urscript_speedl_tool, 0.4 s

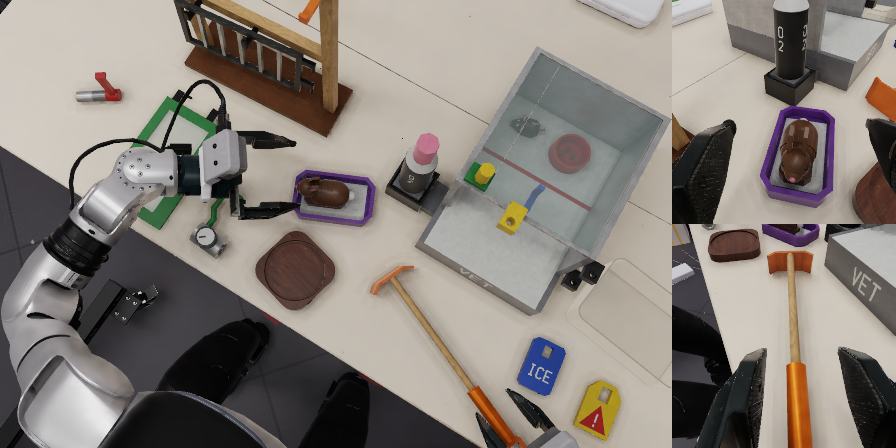R 191 767 -40, -52 38 76, 83 0 56, 43. L -59 744 244, 96 26 9, 10 0 -100, 77. Camera 849, 0 97 24, 100 0 0

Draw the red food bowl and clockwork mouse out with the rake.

speedl(in_tool([-0.031, -0.001, -0.004, 0.01, -0.03, -0.02]), a=5) # right
rq_move(124) # right
speedl(in_tool([0.000, 0.000, 0.000, 0.00, 0.00, 0.00]), a=5) # left
rq_move(17) # left
